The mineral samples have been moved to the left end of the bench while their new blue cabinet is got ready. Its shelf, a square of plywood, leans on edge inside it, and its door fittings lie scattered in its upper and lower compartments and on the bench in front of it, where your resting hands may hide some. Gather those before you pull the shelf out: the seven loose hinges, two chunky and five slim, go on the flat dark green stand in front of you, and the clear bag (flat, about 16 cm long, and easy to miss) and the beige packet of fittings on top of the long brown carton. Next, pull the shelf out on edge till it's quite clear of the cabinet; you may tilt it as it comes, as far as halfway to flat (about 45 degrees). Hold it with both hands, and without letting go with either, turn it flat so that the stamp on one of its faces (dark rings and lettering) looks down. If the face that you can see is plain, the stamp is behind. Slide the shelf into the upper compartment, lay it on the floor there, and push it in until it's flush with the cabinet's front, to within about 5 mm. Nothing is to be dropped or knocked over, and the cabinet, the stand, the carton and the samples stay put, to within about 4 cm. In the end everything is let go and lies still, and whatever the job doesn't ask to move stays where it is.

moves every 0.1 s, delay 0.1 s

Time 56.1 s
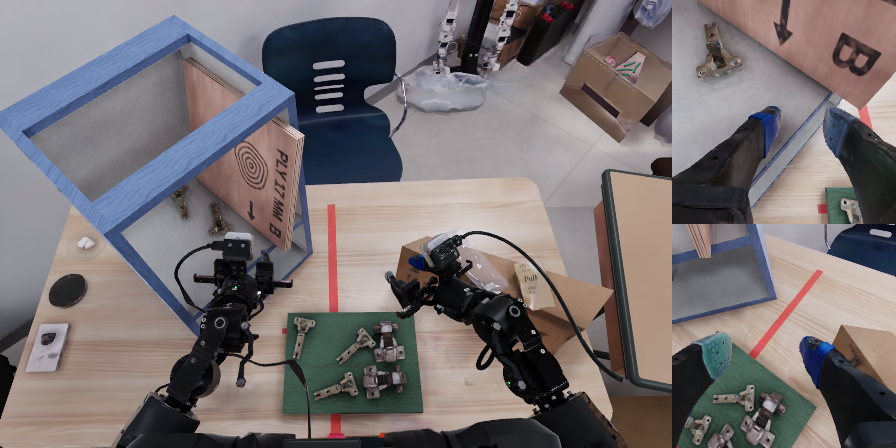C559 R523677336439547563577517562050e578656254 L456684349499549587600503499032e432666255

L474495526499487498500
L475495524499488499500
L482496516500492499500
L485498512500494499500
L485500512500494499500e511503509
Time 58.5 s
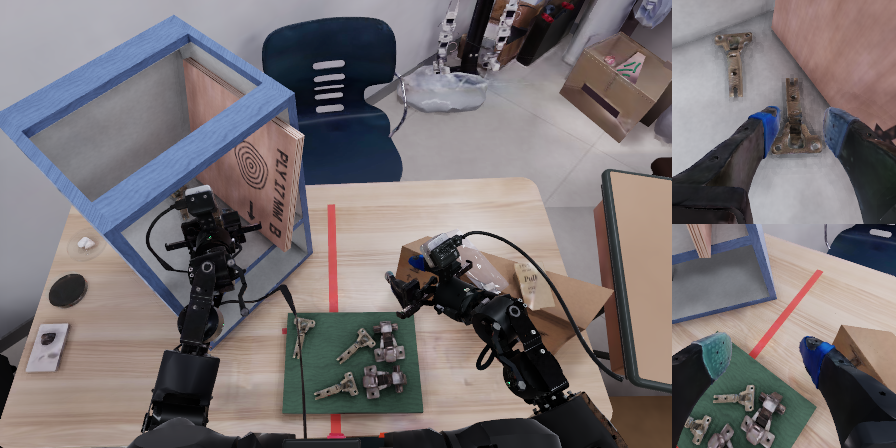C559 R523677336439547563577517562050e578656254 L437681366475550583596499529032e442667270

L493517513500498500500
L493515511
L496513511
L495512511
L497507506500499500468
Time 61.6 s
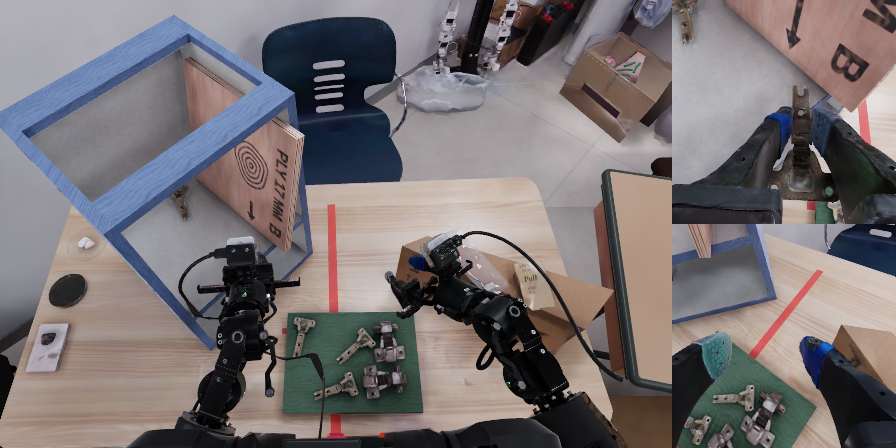C559 R523677336439547563577517562050e578656254 L460681342491547588600502510013e446673248

L519508484500507500490
L519511486500507500490
L523514485501509500490
L528522479499512500490
L518515486500508500490
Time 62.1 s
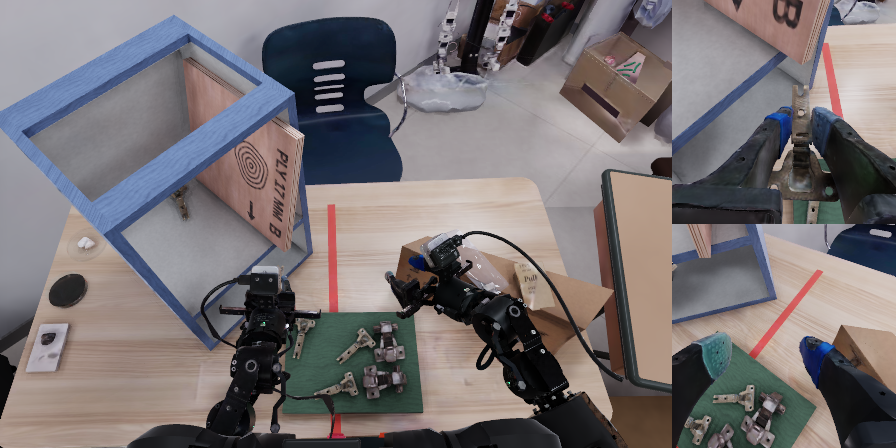C559 R523677336439547563577517562050e578656254 L471686334504545589600501495013e448672239

L516519488499508500490
L521523488500510500490
L525530484498512500490
L517521488498508500490
L514522491499508500490
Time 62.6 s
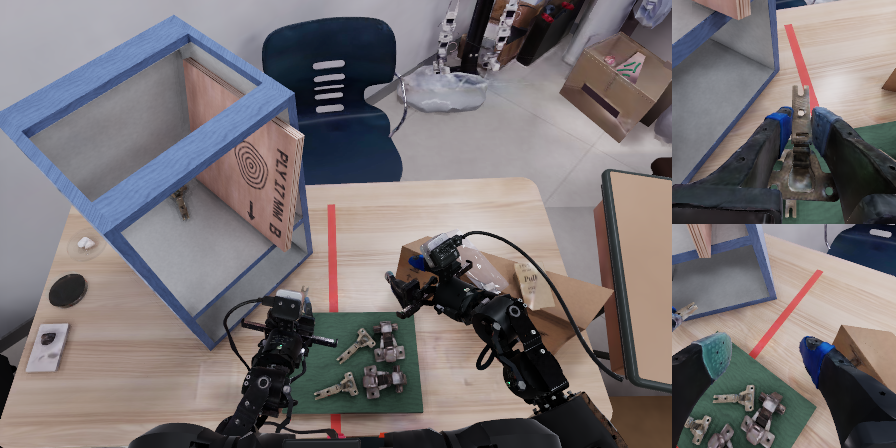C559 R523677336439547563577517562050e578656254 L481696328518545587598501480013e447671235

L518526492499510500490
L521534489497512501490
L514521493499508500490
L512523495499507500490
L515529496499510500490
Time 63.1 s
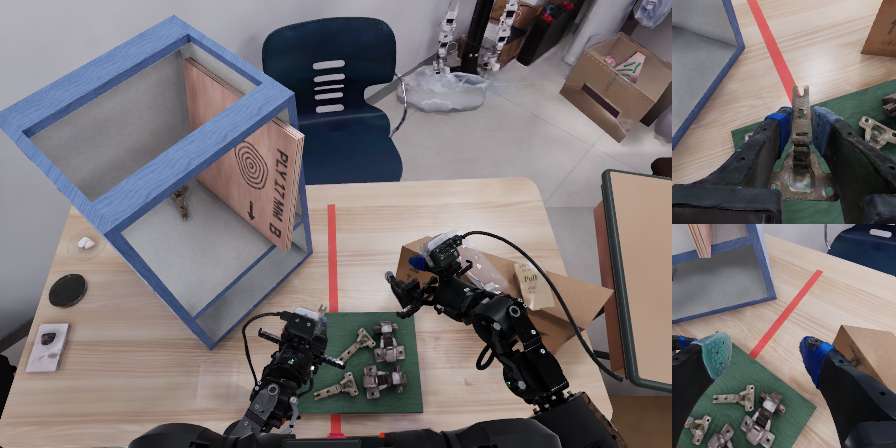C559 R523677336439547563577517562050e578656254 L489708325530547583594502465013e446671236

L516536494497512500490
L510523496498507500490
L507522498498506500490
L508528499498509499490
L505522500498506500490
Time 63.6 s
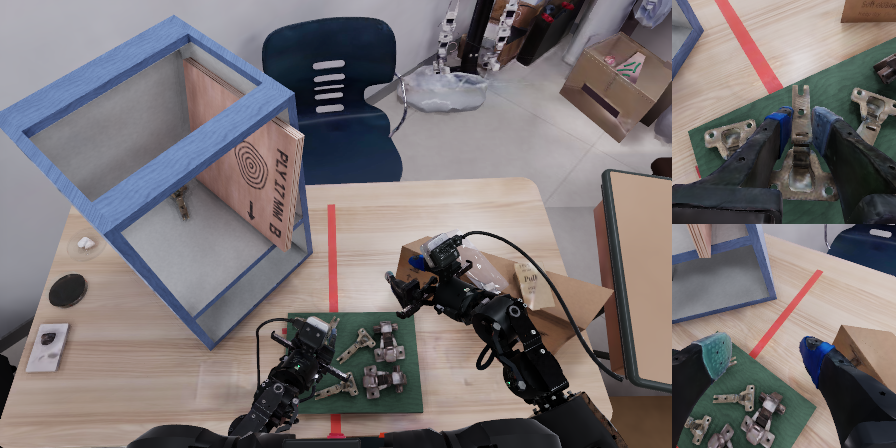C559 R523677336439547563577517562050e578656254 L494721323543549576587501450013e447672241

L500512499
L503502499500501499520
L503498501501501499520
L502497500500500499516
L502497499
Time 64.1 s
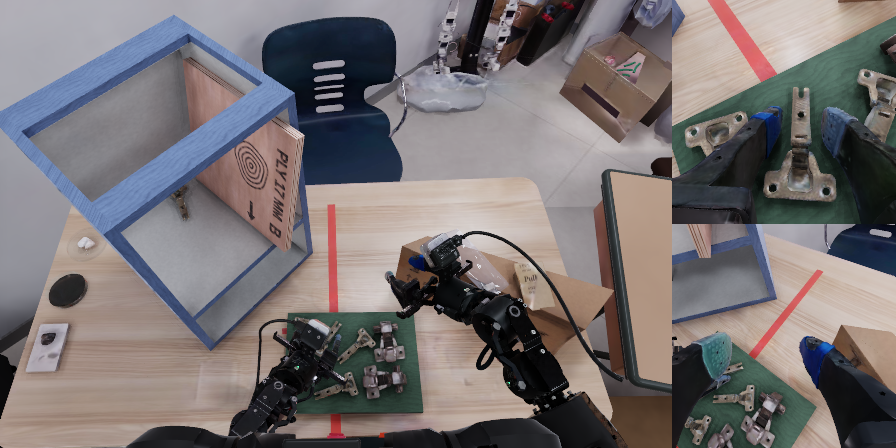C559 R523677336439547563577517562050e578656254 L494726323545551574585501448030e447672243

L499489496
L497480494
L490467499501494499500
L483457507503486499500
L478452516504482499500
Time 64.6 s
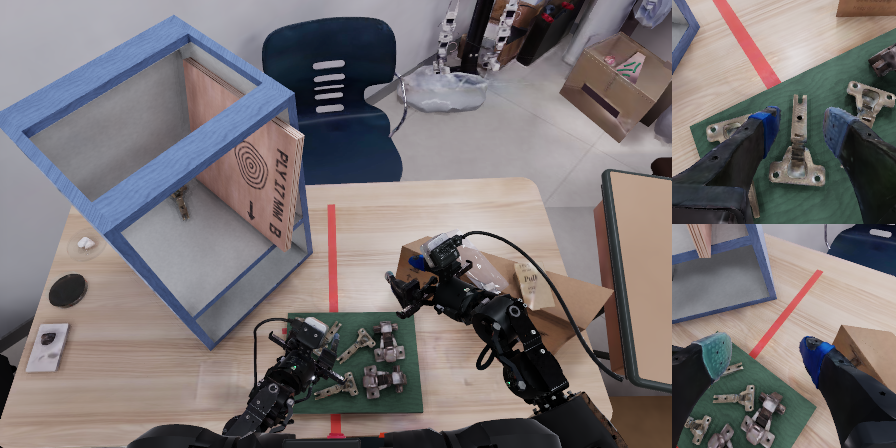C559 R523677336439547563577517562050e578656254 L492717322541551576588501453032e445671239

L475454522502482499500
L470456528502481499508
L468458530503481499508
L465462533504481500505
L463465534503482500500
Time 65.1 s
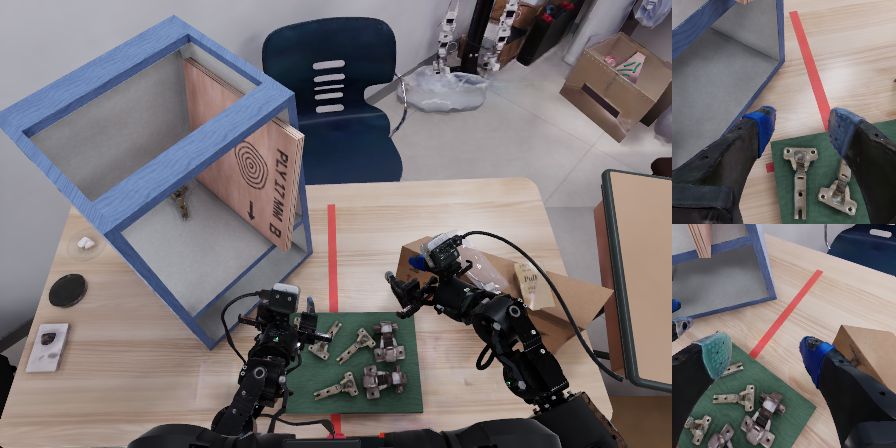C559 R523677336439547563577517562050e578656254 L476697333513549586599502484039e446671239

L467473529502484500500
L471478525503486500500
L473485522502488500500
L482490515501492500500
L481493514501492500500
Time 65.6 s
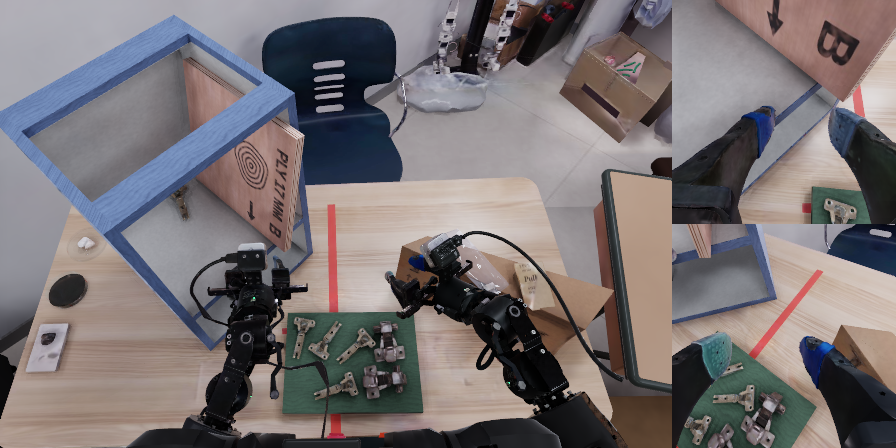C559 R523677336439547563577517562050e578656254 L461685345491545589600503508039e448673249

L477493518501490500500
L469491522501487500500
L481494515500492499500
L481497514500492500500e508500513
L475497518501490500500e510499517
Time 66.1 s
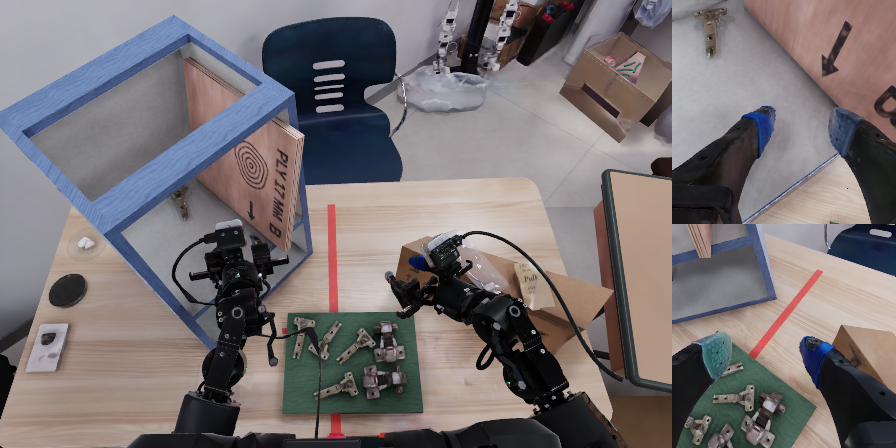C559 R523677336439547563577517562050e578656254 L450681353477544587597503524039e449673257

L469496521501488499500
L480497514500492500500
L480498514501492500500
L475500517501490499500
L470500519501488499500
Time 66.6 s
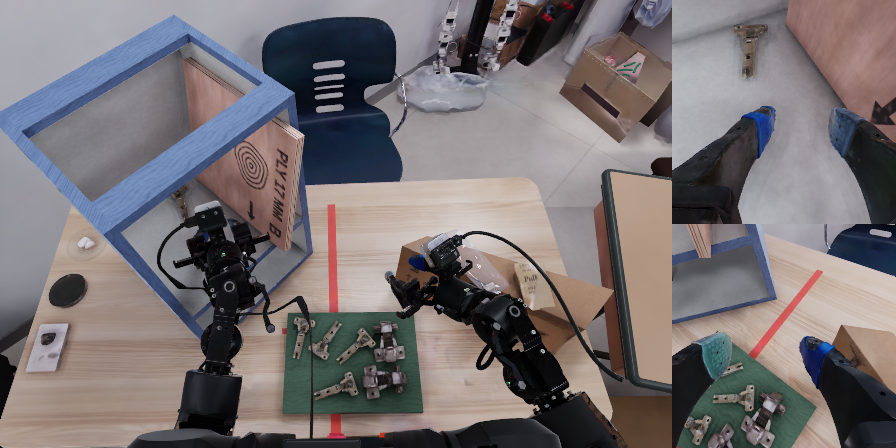C559 R523677336439547563577517562050e578656254 L437680360463544582592503540039e451672265

L480500514501492499500
L485502510500494499500
L485502509500494499500
L485501510501494499500e508496512
L488501508501495499500e508496510
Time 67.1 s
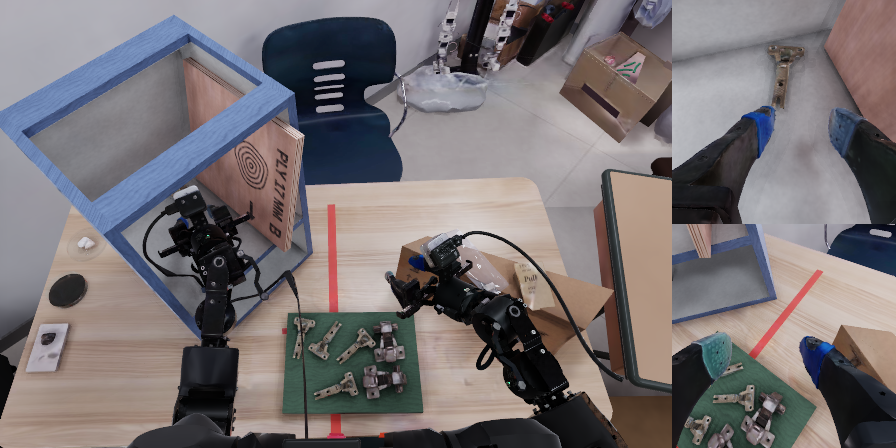C559 R523677336439547563577517562050e578656254 L427680366452543577585502552039e451669273

L492503506500496499500
L493501505
L494500505501498499500
L493500505501497499500
L493501505
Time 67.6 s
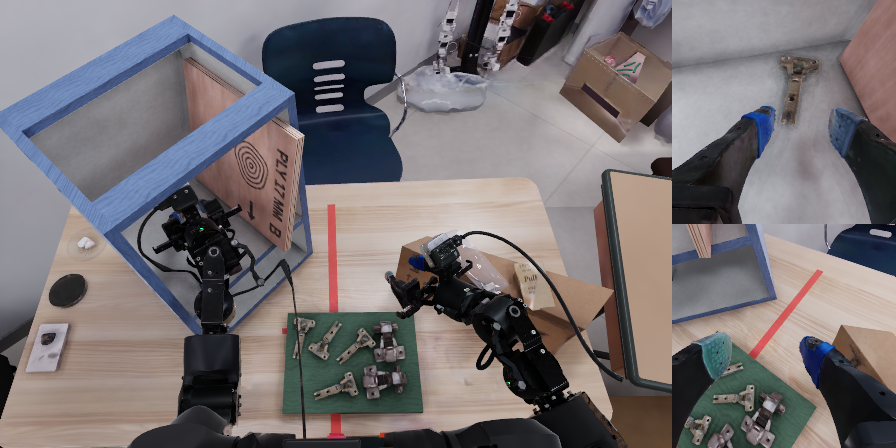C559 R523677336439547563577517562050e578656254 L422680368448542574582501557039e453668276

L494501504500498499500
L497501502
hold
hold
hold
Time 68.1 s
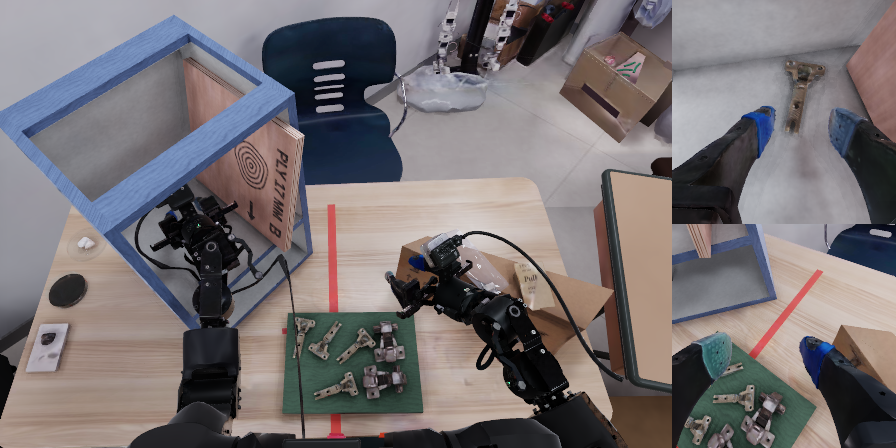C559 R523677336439547563577517562050e578656254 L420681370446543573581501559039e453666278

L495509509
L490517517502500500500
L489522517
L491522514
L495513509
L498505503499500499460
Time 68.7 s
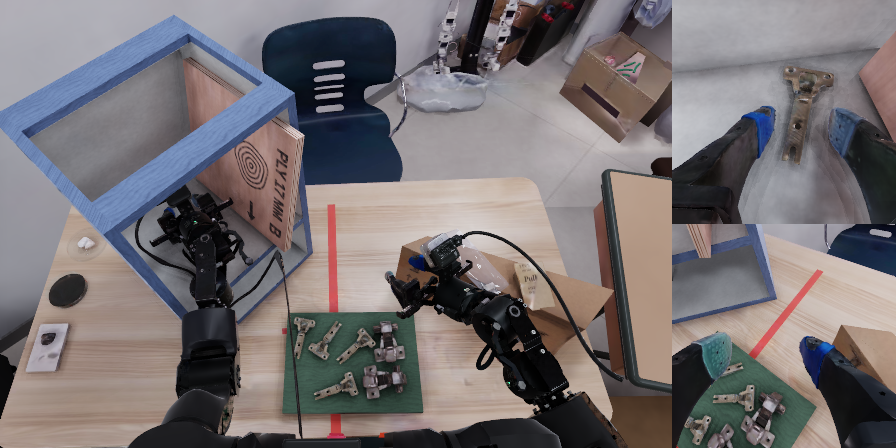C559 R523677336439547563577517562050e578656254 L416687376446541573580499559039e453662284

L500500501500500499460
L501500501500501500475
L501500500500501500488
L502495499500500500488
L503490497500500500488
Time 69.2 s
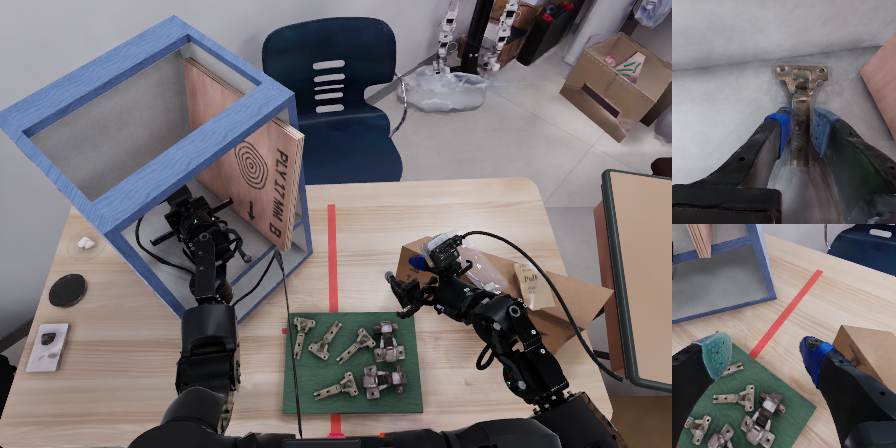C559 R523677336439547563577517562050e578656254 L416688377447542573581499559013e453662285

L504482495
L505476494
L503482496
L500491499
hold
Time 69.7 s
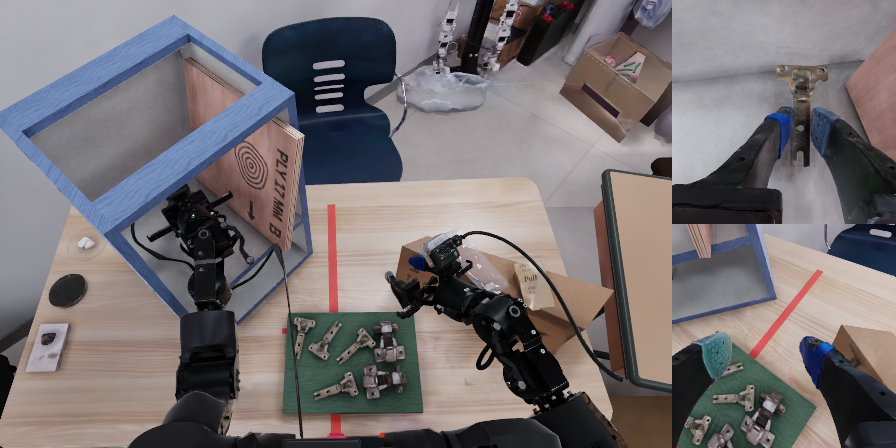C559 R523677336439547563577517562050e578656254 L417681375447542574581498559013e453664283

hold
hold
L512497491500503502490
L523493482500505504490
L527491481501505503490
L529491482502506503490
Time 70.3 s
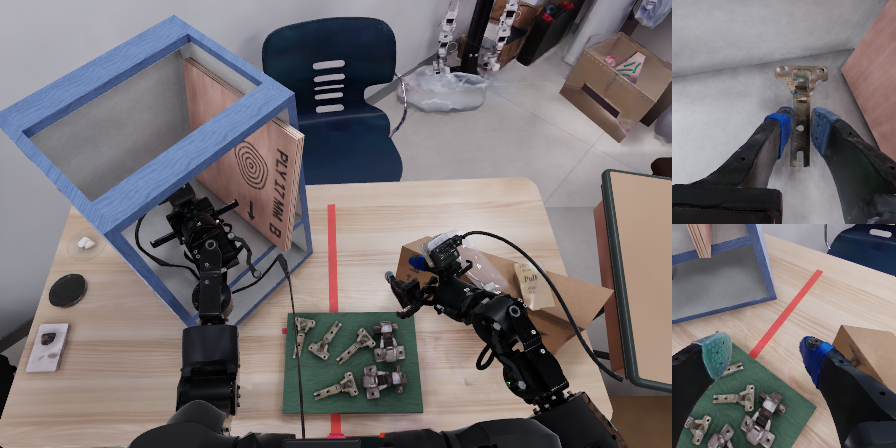C559 R523677336439547563577517562050e578656254 L422680370448541575583502556013e453667278

L530491480502507503490
L531494477501508503490
L521495485501505501490
L520496484501506501490
L524496479501508502490
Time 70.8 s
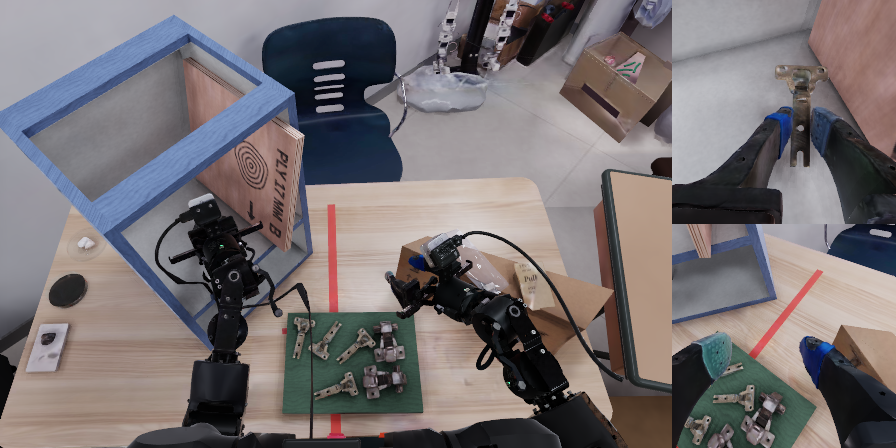C559 R523677336439547563577517562050e578656254 L435677361454538580588505548013e454672267

L529497474501510503490
L519498483501506502490
L518499483501507501490
L522500477501509501490
L526502472500511502490
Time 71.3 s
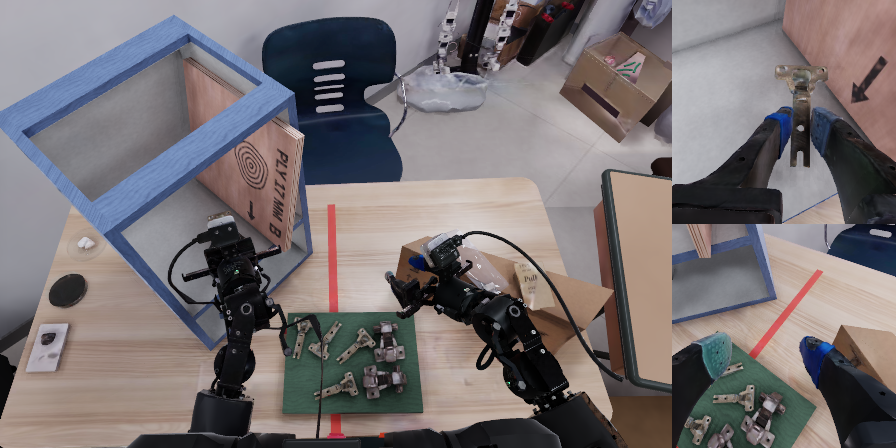C559 R523677336439547563577517562050e578656254 L446677351464536586593507536013e454674256

L517500482501508502490
L516501482501508501490
L519505476501510501490
L523509471500512501490
L515506481500508500490
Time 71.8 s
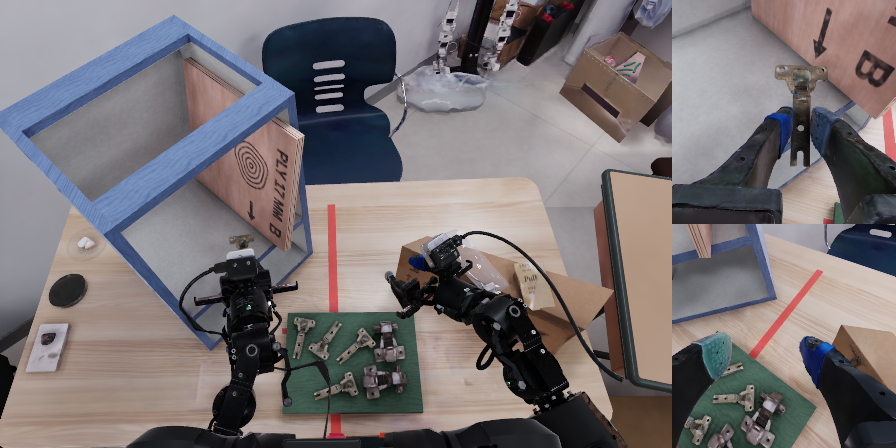C559 R523677336439547563577517562050e578656254 L455679340477535591597510521013e452673242

L514507481500509500490
L517509476501511500490
L520516470499513500490
L514510481499509500490
L512511481499508500490
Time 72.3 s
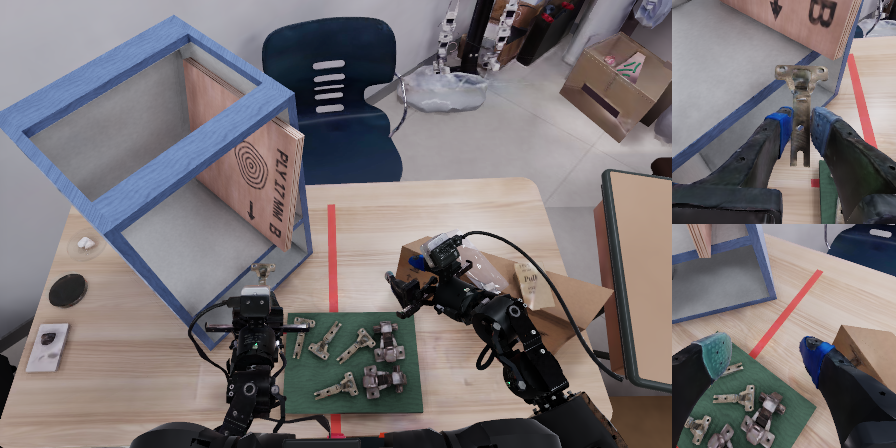C559 R523677336439547563577517562050e578656254 L464685329492536593599511504013e448669229

L515514477500511499490
L517522471498513499490
L510514482499508499490
L509518482498508499490
L511521478499511499490
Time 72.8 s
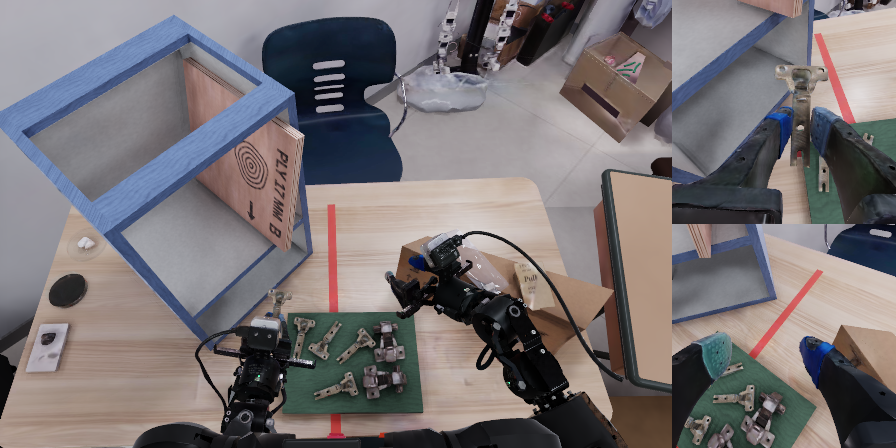C559 R523677336439547563577517562050e578656254 L470691319508535593599509488013e443663222

L512529472497512499490
L508519481497507499490
L507520483497508499490
L509524481498511498490
L509532476497512499490
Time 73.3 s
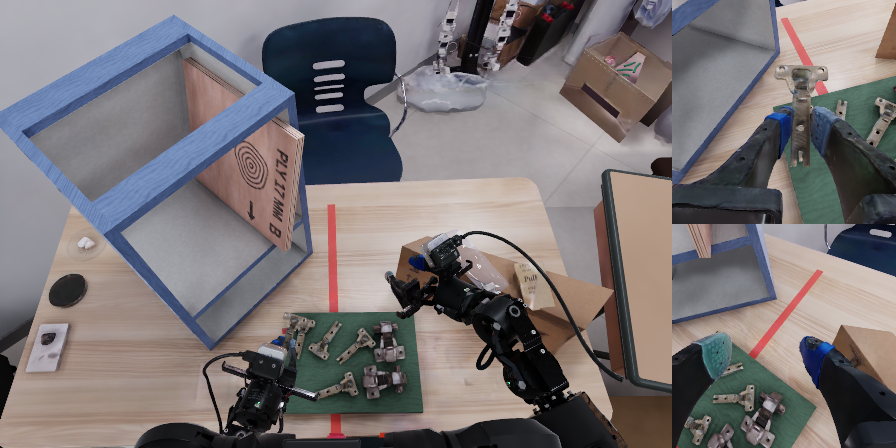C559 R523677336439547563577517562050e578656254 L475700310525536590595507471013e440660219

L506523483497507499490
L504523486497507499490
L506527485498510498490
L505535482496512499490
L502523489497507499490
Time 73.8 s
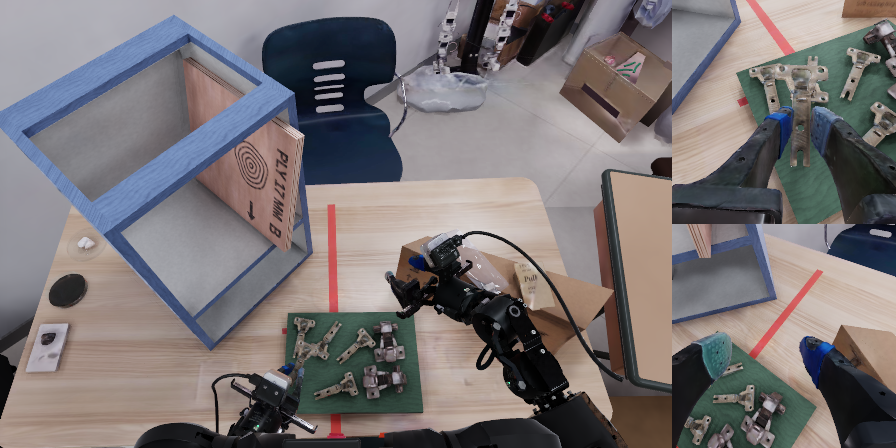C559 R523677336439547563577517562050e578656254 L479714301541540582589503455013e437660221

L501522494498507500490
L503526495498509499490
L500522498498506500490
L500512499
L501502500500500499520
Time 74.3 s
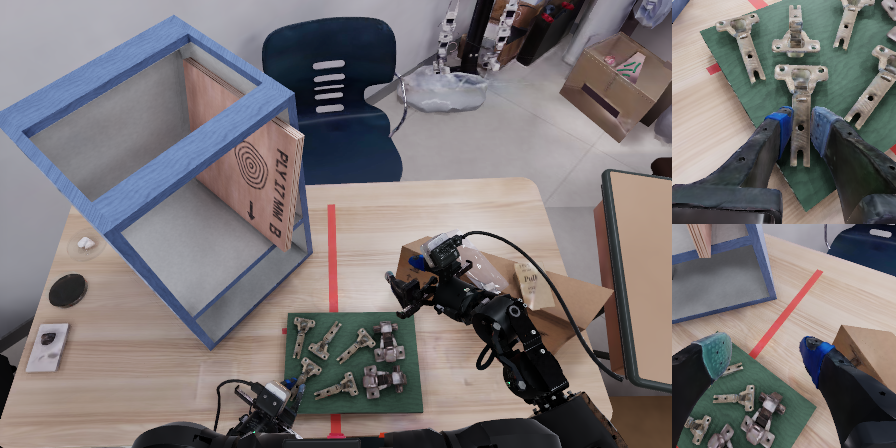C559 R523677336439547563577517562050e578656254 L479726298550543575583501445013e437663226

L502500500500500499520
L501498500500500499516
L501497499
L498489495
L495482490
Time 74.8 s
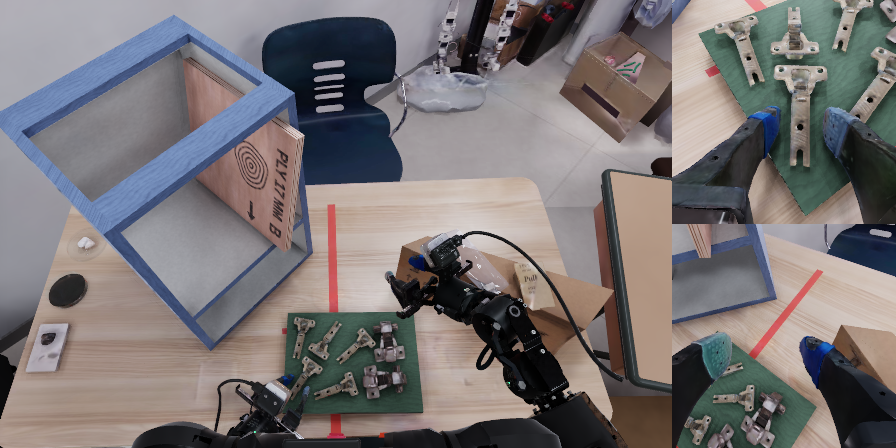C559 R523677336439547563577517562050e578656254 L480725297550543575583500444032e436663226

L497475502502505502500
L502471516503510504500
L504473520504509503500
L506474522505509503500
L509474523504510504500
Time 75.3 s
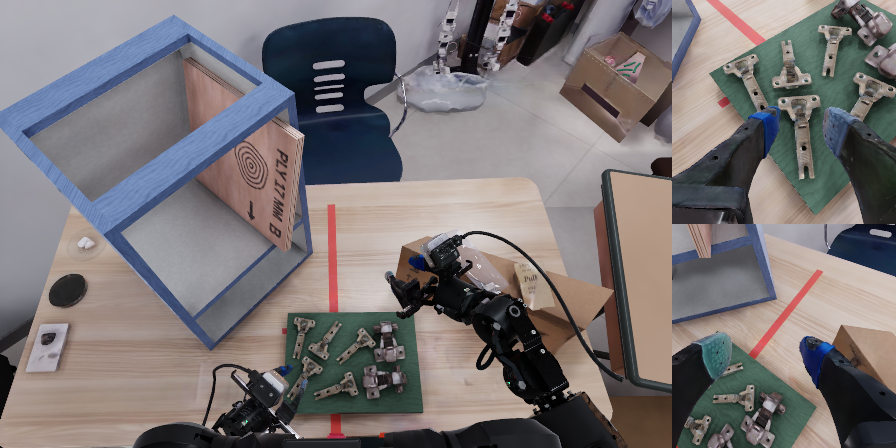C559 R523677336439547563577517562050e578656254 L480715300557544570576506435032e430658226

L509469529505510504500
L506478519503506502500
L505479517504507502524
L507477519503509504524
L509468526505510504514
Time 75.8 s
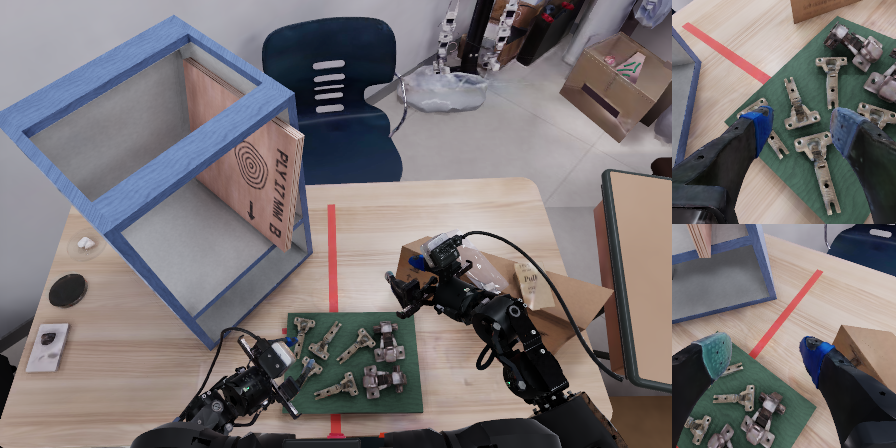C559 R523677336439547563577517562050e578656254 L483704309564546562564513424048e426658233

L506477518504507502500
L505478516505507502500
L506475517504509504500
L508466523506510504500
L505477516504506503500
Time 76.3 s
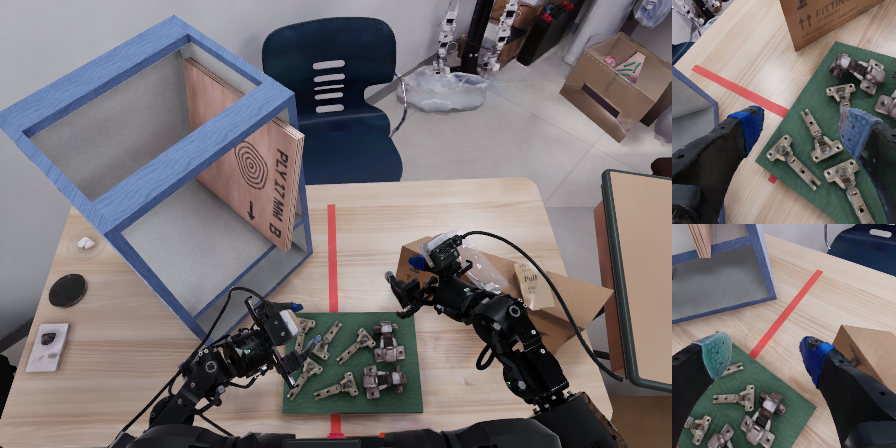C559 R523677336439547563577517562050e578656254 L486692318570546555551522417055e424659243

L504478514504506503500
L506474514504509505500
L508464519507510505500e490488534
L505477511505506503500e488485525
R489498504499499501500 L503479509505506505500
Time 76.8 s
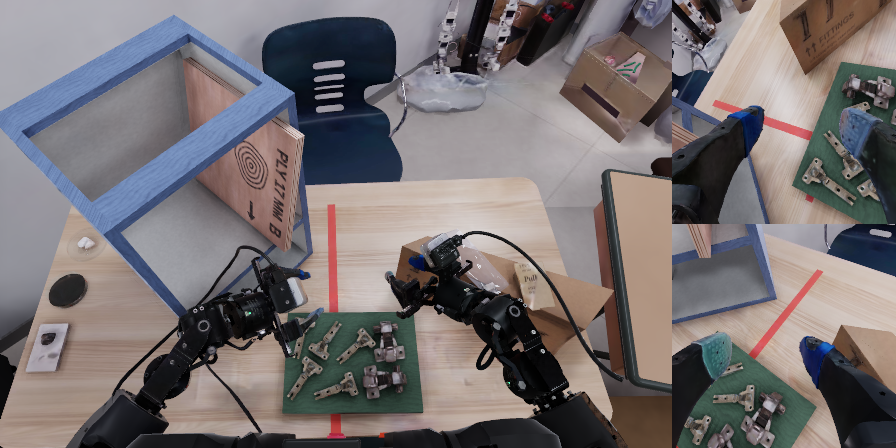C559 R523677336439547563577517562050e577656254 L489679326573547549538532413055e422658255

R478496509499498501500 L506473508505508505500
R471495511500497502500 L507462513508509505500
R471495512500497502500 L506462510507509506500e494480529
R470496512499497502500 L506461508508509507500e493475529
R469495512499497502500 L503464507508508509500
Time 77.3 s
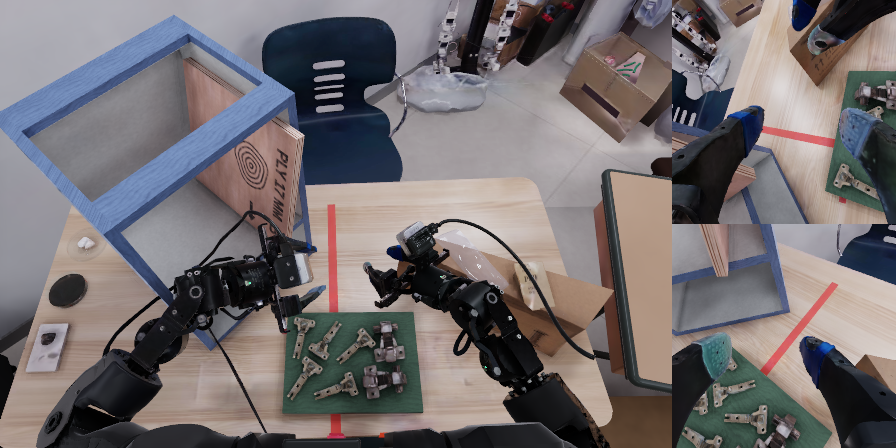C559 R512674340435546560574518565050e572660261 L491664331575551543523542412055e419651266

R481497508 L503478503505505505500
R481497508500498502500 L503476500506504505500
R476498510499498502500 L503470496506505507500e494474515
R468496511499497502500 L505459497509506507500e494468518
R481497508 L501476500506503506500
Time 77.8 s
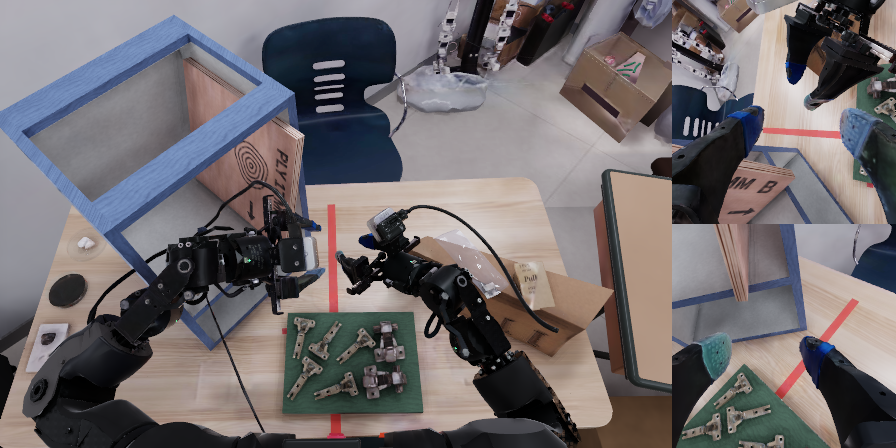C559 R500672344431544557570521568050e564663270 L492650331572555542509552415056e417642275

R481497508499498501500 L501477495505502506500
R476498510498497501500 L500473489506501508500
R470496511499496502500 L502465489509502508500e497472509
R480497508 L501476493506501506500e497476505
R484498506499499501500 L499482493505500505500
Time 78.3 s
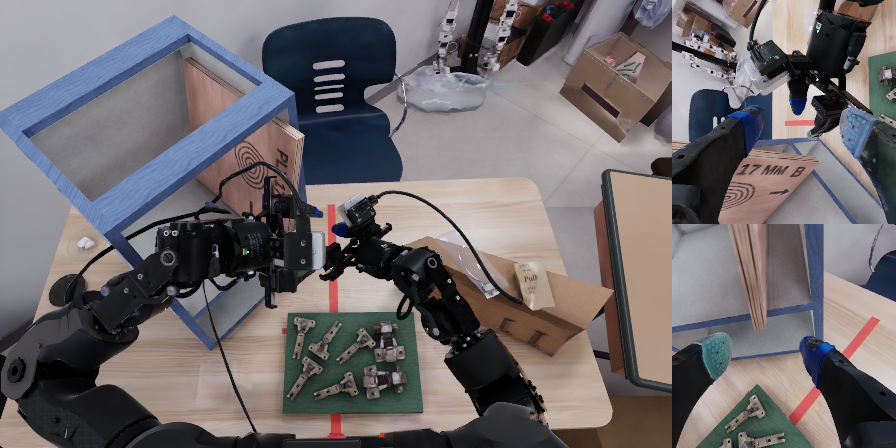C559 R488670348428543554567523571050e556664277 L493636328566559546500561421056e416631280

R485499506 L499485491504499505500
R485499505499498501500 L500484491504499504500
R488499505 L500488493503500504500
R490499504 L500491494502500503500
R491499503 L501492495502500502500
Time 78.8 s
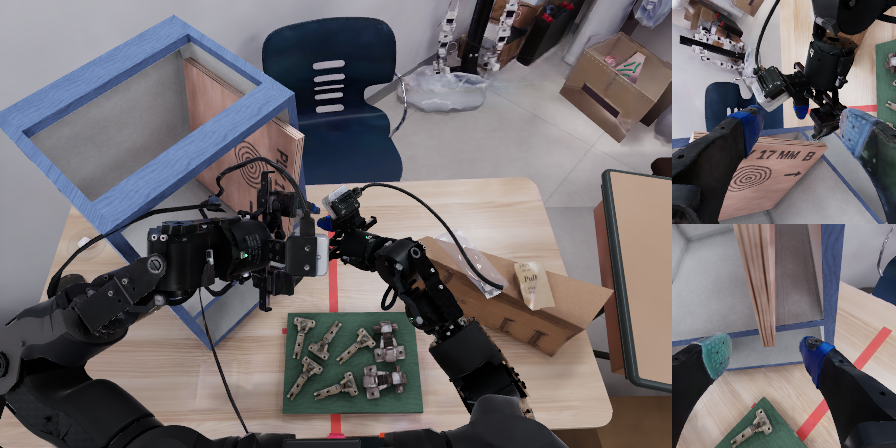C559 R482669351426543552565525572050e551663281 L492629325560562550497565424056e416624281

R492499502500499500500 L502493495502500502500e499487500
R493499502 L502493495502500503500e499487500
R492499503500499501500 L501493495502500503500
R492499503 L500494496
R495500501 L501497497
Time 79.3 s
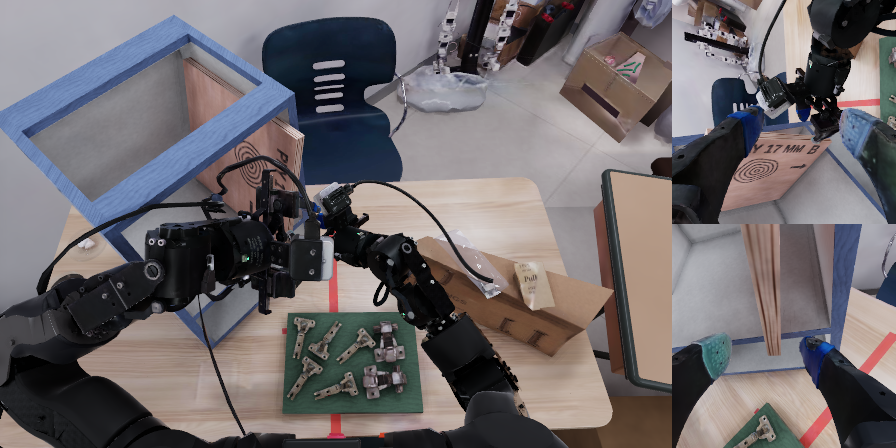C559 R479669352426543551564526572050e549663283 L492626323557563553495567426056e416620282

R497499500 L501499498
hold
hold
hold
hold
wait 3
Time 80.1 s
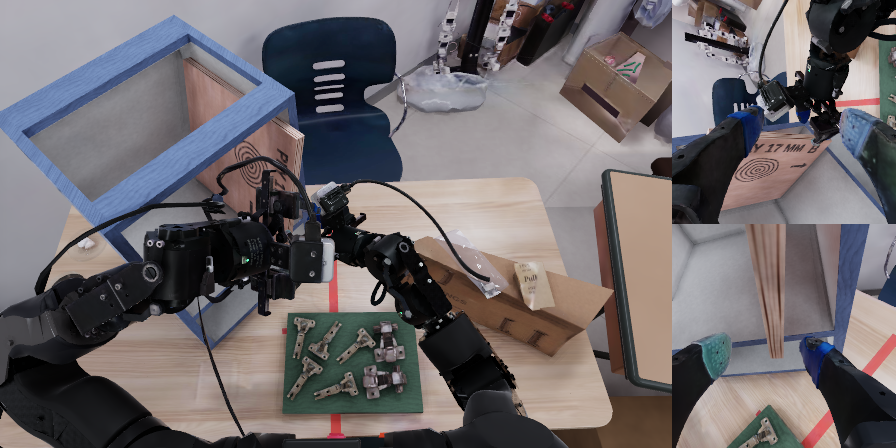C559 R478669352425543551564526573050e548663284 L492625322557563553495567426056e416619282

hold
R493503506
R487507511501499499500
R484509511
R485509511
R486509511
R486509510 Le498494497
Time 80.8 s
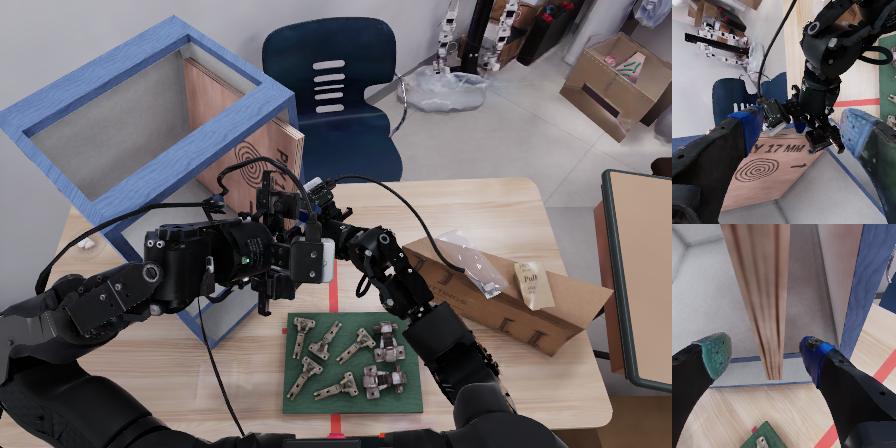C559 R472672357425542551564524573050e543661287 L492625322557563553495567426056e416619282

R492506506499500500460 Le498493496
R497502501499500500460
R501500500500500500464e507496504
R500500499500499500482e508496504
R504500496503497498484
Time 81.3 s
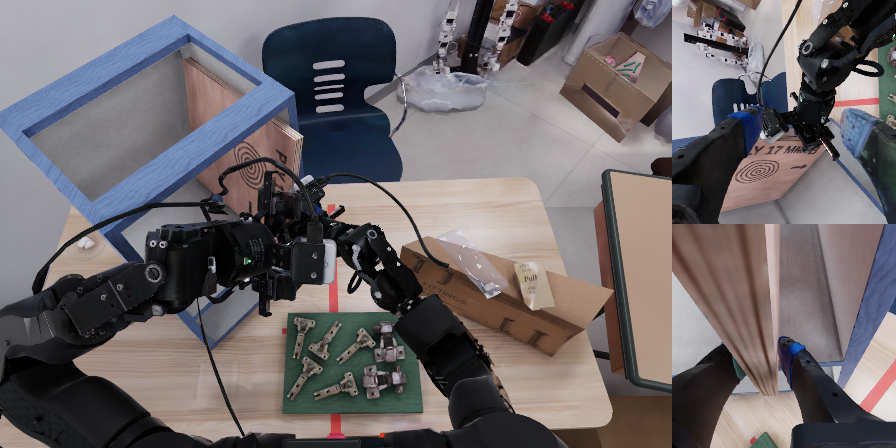C559 R469674359426543551564525573017e541659289 L492626322557563552494567426056e416618281

R509500494506496495484
R514500491508495493484
R517500490509494492490
R521500489510493491490
R524500489512492491490 Le498494497
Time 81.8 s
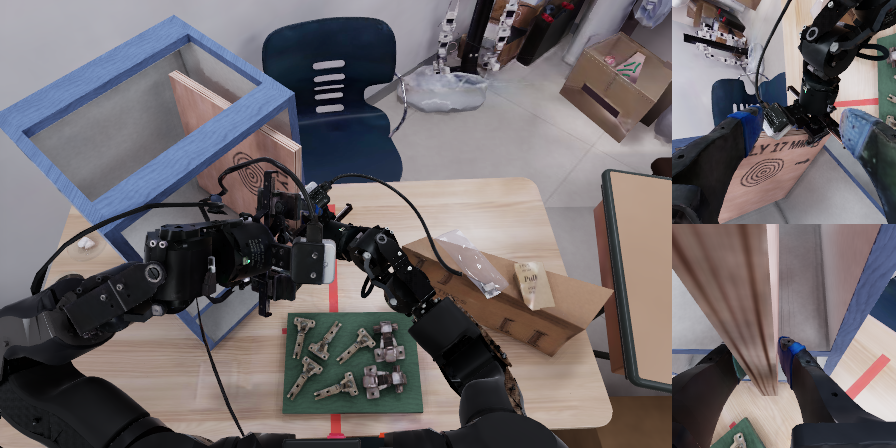C559 R474674356426544550559510580017e547659288 L492626322557563552494567426056e415617281

R527500488513492491490 Le498494496
R529500489513492491490
R531501490513491492490
R532501490514491492490
R533502492514492492490
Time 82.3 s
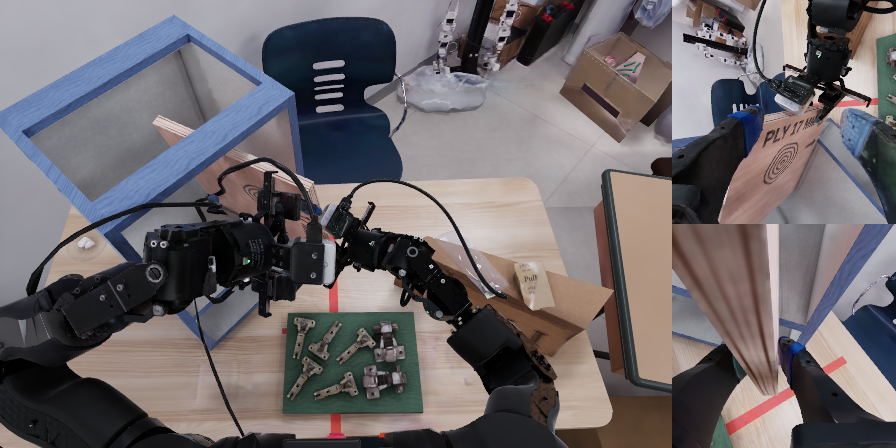C559 R486674351424544548544481588017e560657284 L492626322557563552494567426056e415616280

R533502493513491493490
R534503494513491494490 L490504498500499504500
R534503495513491495490 L481508496499497507500
R521501498507495498490e518483497 L486506496499498506500
R519501500505496500490e515483500 L487506496499498506500
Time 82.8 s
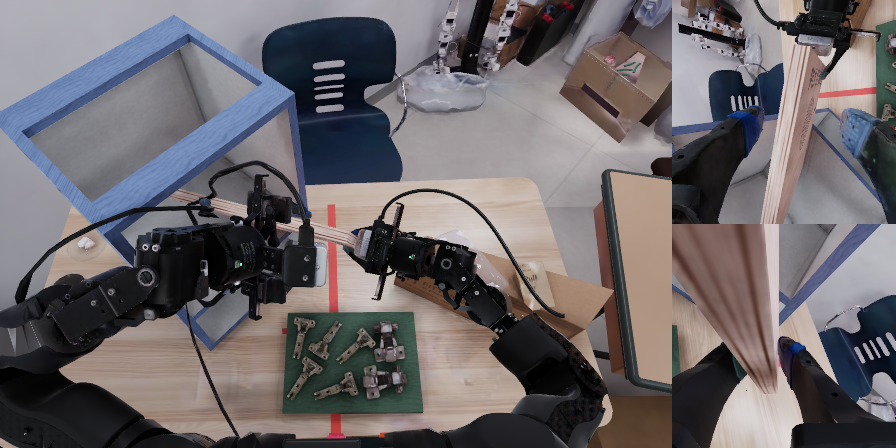C559 R501675348420541544524455586017e572652279 L488627321553566553493566425056e414616278

R521501501507495498490 L485507496498498507500
R524501501507496498490 L484508496499498507500e494493488
R518500502505498499490 L490505497499499504500e495493490
R515500502503498500490 L492504497499499503500
R514500502503498500490e507488502 L493504497499499503500
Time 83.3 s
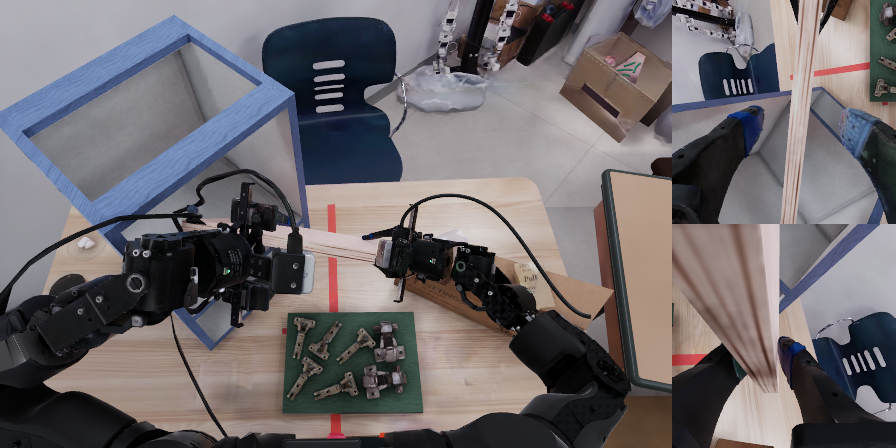C559 R507677347417538540515445582017e576647279 L482630320545572554490563423056e412614274

R515500503503499500490e508487502 L493504497500499503500
R514499502503499500490 L493504498500500503500
R514499502503499499490 L494504498499500503500
R514499503503499500490 L493504498499499503500
R513499503503499500490 L494503498499499503500
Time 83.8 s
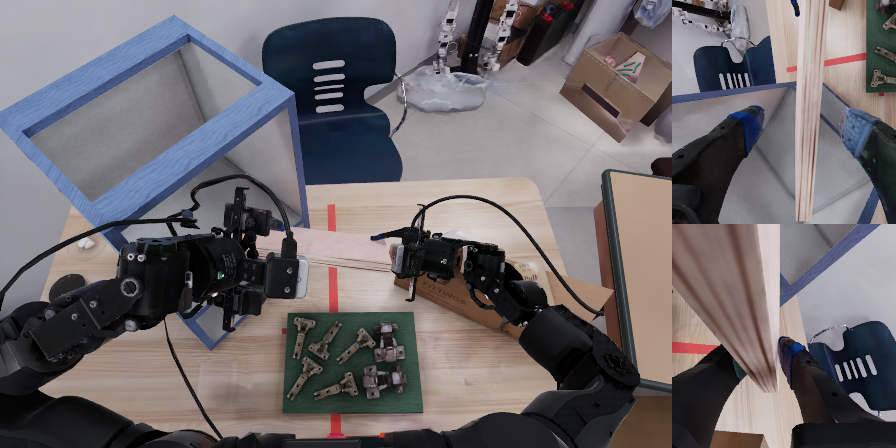C559 R511677347415537538510440580017e578644280 L479631319541574554489562423056e411614272

R510498503 L496502498
R507497502
R506498502
R506498502
R506497502
R506498502
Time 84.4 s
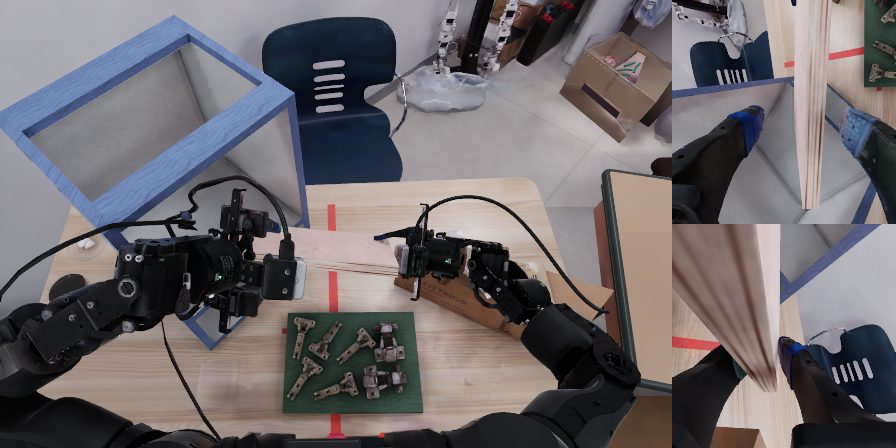C559 R513678347414536537508439579017e578644280 L478632319540575553488562422056e411614271

R505498502
R502498502
R501498501
R501498501
R501498501
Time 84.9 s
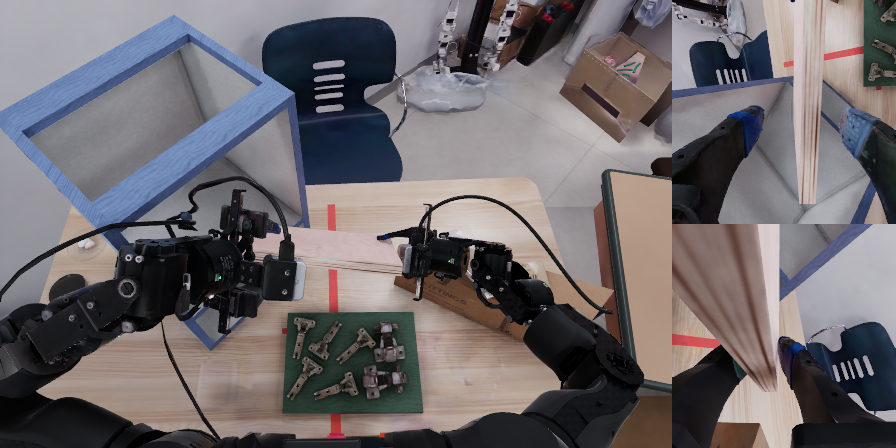C559 R514678347415536538509439579017e578644280 L478632319539575553488562422056e411614271

hold
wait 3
L506508501500497501500
L511516502500494501500
L511513500
L507512502
